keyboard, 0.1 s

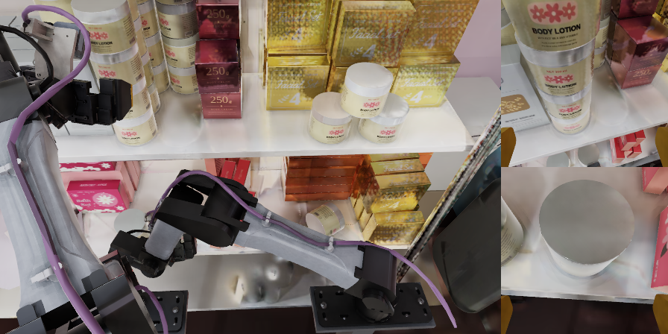R -217 865 507, -1 68 73, 99 -9 10, 92. L -250 348 482, 20 42 88, 98 0 -22, 92. Camera 567, 0 75 67, 100 0 0

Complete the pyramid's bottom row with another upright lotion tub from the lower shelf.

R> r1
